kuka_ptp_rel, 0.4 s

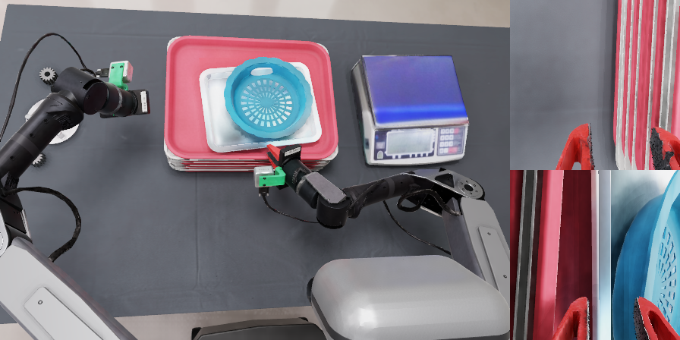R joints 16 162 -57 -81 -82 1, 465 36 167, 73 40 -55, 58 5 81, 18. L joints -37 131 -99 -1 62 -32, 571 349 182, 29 -27 -92, -3 -96 27, 25. Camera 183 206 1010, 27 -14 -95, -7 -99 13

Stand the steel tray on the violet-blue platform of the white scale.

R: PTP_REL {A1 -0.65, A2 1.43, A3 -4.78, A4 -0.48, A5 3.30, A6 -0.74}
R: GRIP(17.1)
L: GRIP(24.8)
